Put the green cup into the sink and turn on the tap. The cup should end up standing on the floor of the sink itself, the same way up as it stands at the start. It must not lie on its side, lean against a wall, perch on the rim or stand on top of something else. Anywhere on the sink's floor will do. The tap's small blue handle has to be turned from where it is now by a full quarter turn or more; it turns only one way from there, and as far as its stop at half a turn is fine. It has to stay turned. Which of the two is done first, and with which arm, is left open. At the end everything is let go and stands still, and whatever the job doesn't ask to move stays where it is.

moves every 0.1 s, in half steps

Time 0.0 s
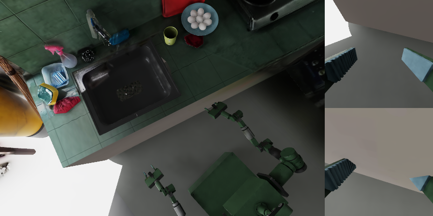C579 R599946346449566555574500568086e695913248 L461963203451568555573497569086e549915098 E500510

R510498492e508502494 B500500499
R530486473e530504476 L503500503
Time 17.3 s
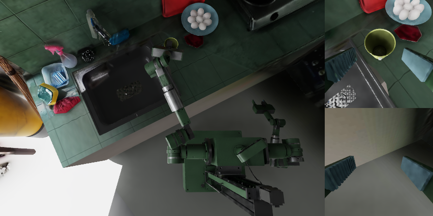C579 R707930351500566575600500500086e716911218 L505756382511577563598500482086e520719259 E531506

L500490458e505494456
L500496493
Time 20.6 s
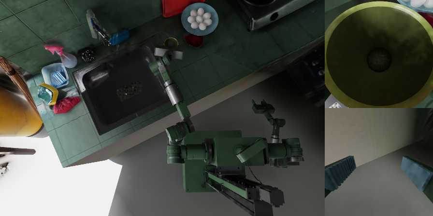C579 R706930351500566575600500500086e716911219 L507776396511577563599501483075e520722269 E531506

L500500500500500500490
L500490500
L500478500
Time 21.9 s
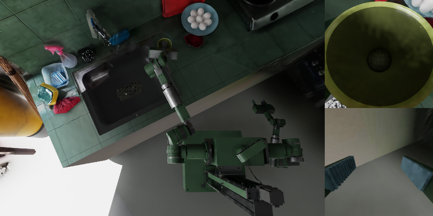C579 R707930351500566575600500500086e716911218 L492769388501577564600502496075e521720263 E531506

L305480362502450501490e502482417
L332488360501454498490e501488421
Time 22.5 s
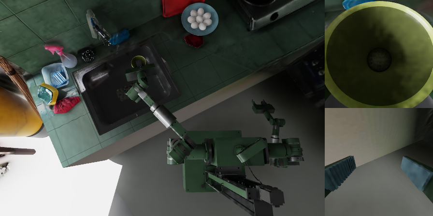C579 R706930351500566575600500501086e716911219 L461767363484576562597501524075e521718249 E531506

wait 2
L496512500e494500499
L486542503e480498495
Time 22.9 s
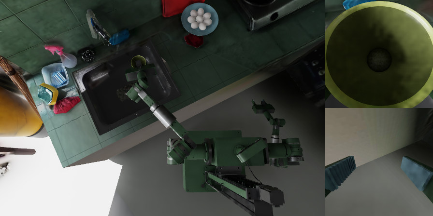C579 R706930351500566575600500501086e716911219 L460769364484576563597501525075e520718249 E531506

L479578503501498498490e465498492
L478604501e454498490
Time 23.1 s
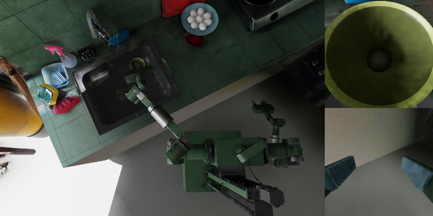C579 R706930351500566575600500501086e716911219 L458779364484576563597500525075e516718249 E531506

L486620496e447498491
L496622491e446500492
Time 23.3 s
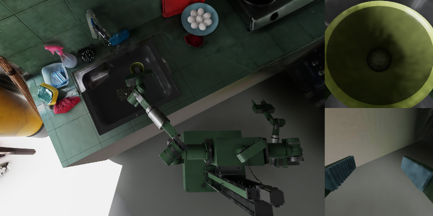C579 R706930351500566575600500501086e716911219 L457793363483576563597500526075e510717248 E531506

L506606487e450502493
L511582486500502500490e459502494
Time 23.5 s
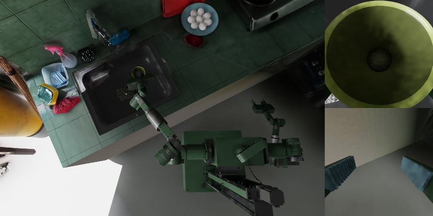C579 R706930351500566575600500501086e716911219 L458804362484576562597500525075e506718247 E531506

L511550490e474502496
L505518496e491500499
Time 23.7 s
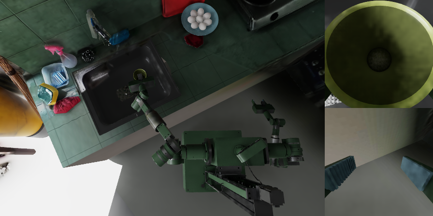C579 R706930351500566575600500501086e716911219 L459808361484577562597500525075e503718246 E531506

hold
hold
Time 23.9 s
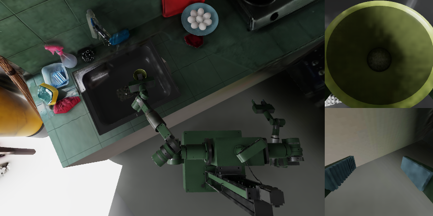C579 R706930351500566575600500501086e716911219 L459808361484577562597500525075e503718246 E531506

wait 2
L499508502
L498516503
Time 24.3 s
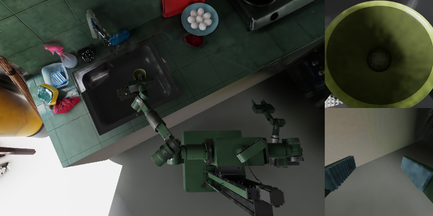C579 R706930351500566575600500501086e716911219 L458809361484576563597500525075e503718246 E531506

L498514503
L499514502
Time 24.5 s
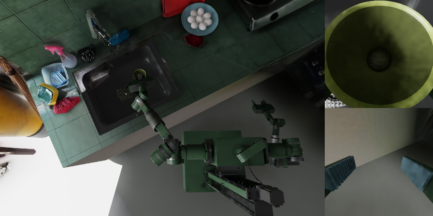C579 R706930351500566575600500501086e716911219 L458810361484576563597500525075e501718247 E531506

L500508500500500500514
L500502500500500500513
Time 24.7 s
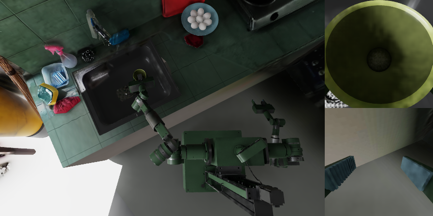C579 R706930351500566575600500501086e716911219 L458811361484576563597500525085e501718247 E531506

hold
hold
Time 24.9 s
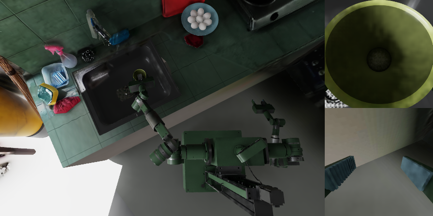C579 R706930351500566575600500501086e716911219 L458811361484576563597500525087e501718247 E531506

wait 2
L501494494
L504488490
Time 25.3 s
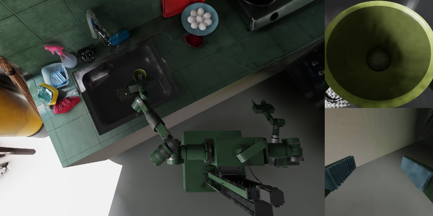C579 R706930351500566575600500501086e716911219 L458810361484576563597500524087e501718246 E531506

L503484488
L503482488
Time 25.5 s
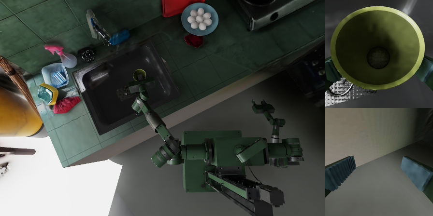C579 R706930351500566575600500501086e716911219 L459809360484576563597500524087e503718245 E531506

L504480486
L503480483
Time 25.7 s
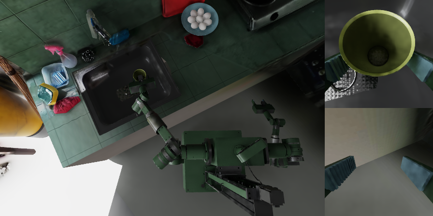C579 R706930351500566575600500501086e716911219 L459807358484576563597500524087e505717243 E531506

L502480485
L502480485
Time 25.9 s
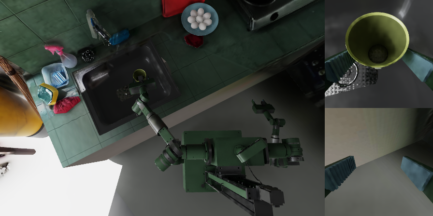C579 R706930351500566575600500501086e716911219 L460805356484576563597500524087e506717241 E531506

L503480483
L505480484
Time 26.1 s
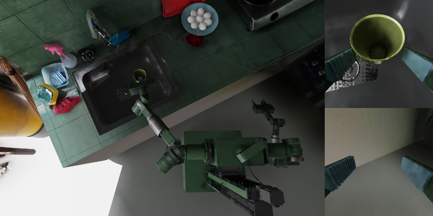C579 R706930351500566575600500501086e716911219 L460803354484576563597500524087e508717239 E531506

L504480486
L502478485
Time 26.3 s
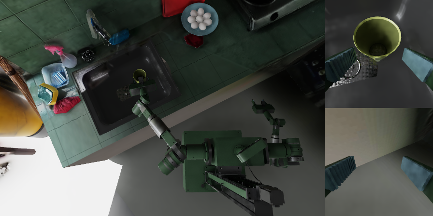C579 R706930351500566575600500501086e716911219 L461801353484576563597500524087e510717238 E531506

L501488491
L499496497
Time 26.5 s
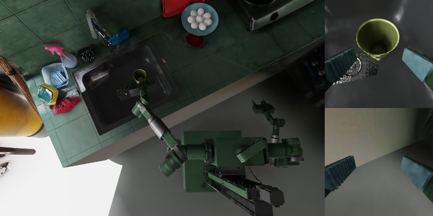C579 R706930351500566575600500501086e716911219 L461800352484576563597500524087e511717237 E531506

hold
hold
L491480511503500502500e494500499
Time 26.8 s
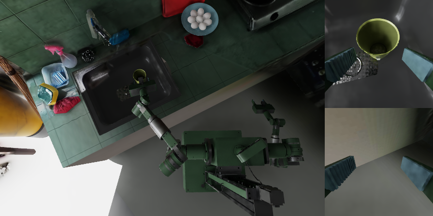C579 R706930351500566575600500501086e716911219 L460799352484576563597500524087e510717236 E531506

L464424539519500507500e477502488
L431350563538500514500e455504474
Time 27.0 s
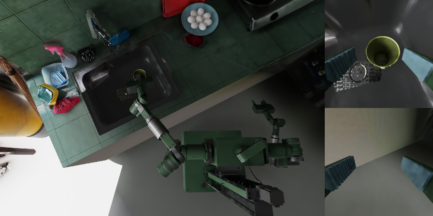C579 R706930351500566575600500501086e716911219 L455787358481569570597502524087e507718235 E531506

L406284571551498517500e438508464
L392238558559496518500e425512461
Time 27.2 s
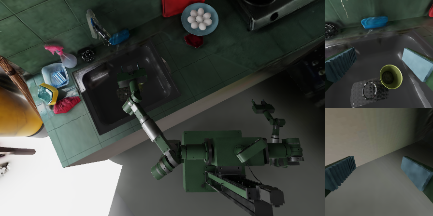C579 R706930351500566575600500501086e716911219 L444761365476551583596504526087e500719231 E531506

L385218526564494518500e422518459
L386222491563490516500e424520460
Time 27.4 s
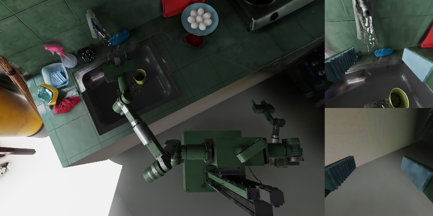C579 R706930351500566575600500501086e716911219 L431730367470528591595504530087e492720227 E531506

L397256462556488511500e434522466
L417312451544490508500e448518475
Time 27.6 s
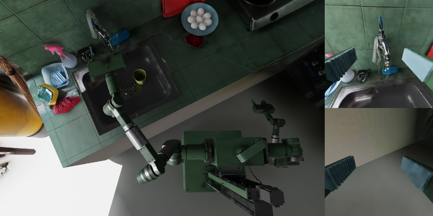C579 R706930351500566575600500501086e716911219 L421705362465508593594501535087e486722223 E531506

L449390464527494505500e469512486
L482462484511498502500e490504494
